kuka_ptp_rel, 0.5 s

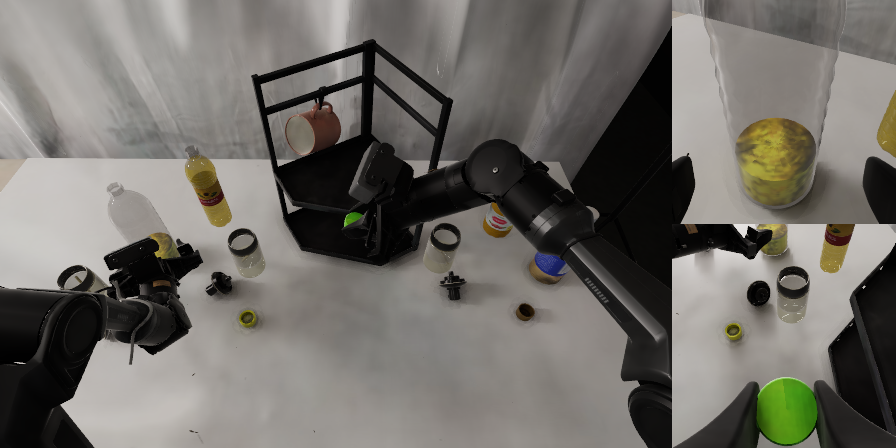R joints 27 98 -91 42 58 -66, 353 2 273, 21 71 -68, 97 -26 3, 31. L joints -4 107 -30 -39 -54 10, 395 393 102, 80 49 -35, 52 -85 0, 99. Camera 2 1 717, 62 5 -79, 5 -100 -3

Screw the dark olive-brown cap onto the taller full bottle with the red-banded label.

R: PTP_REL {A1 -0.02, A2 -0.23, A3 0.50, A4 0.08, A5 -0.66, A6 -0.13}
R: GRIP(27.8)
L: PTP_REL {A1 -0.12, A2 -0.03, A3 0.01, A4 -0.15, A5 0.00, A6 0.06}
L: GRIP(99.5)
